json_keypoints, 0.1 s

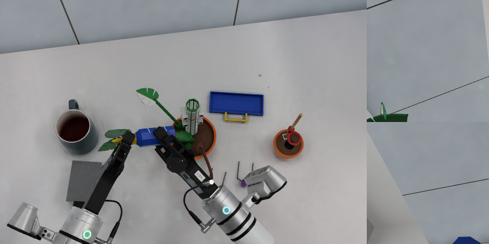R 370 37 257, 75 59 28, 12 30 -95, 30. L 365 91 274, 86 -51 1, -18 -30 94, 18. Camera 102 23 1030, 35 -4 -94, -11 -99 0
{"right": {"points": [279.0, -33.9, 224.1, 366.6, 30.0, 281.0, 372.4, 44.8, 233.7]}, "left": {"points": [261.3, 151.6, 272.9, 361.1, 84.8, 291.6, 368.1, 96.3, 255.6]}}

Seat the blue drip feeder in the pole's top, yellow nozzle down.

{"right": {"points": [279.1, -34.0, 224.1, 368.4, 34.5, 266.9, 370.7, 40.4, 247.9]}, "left": {"points": [261.3, 151.6, 273.0, 362.8, 87.5, 283.0, 366.4, 93.5, 264.3]}}
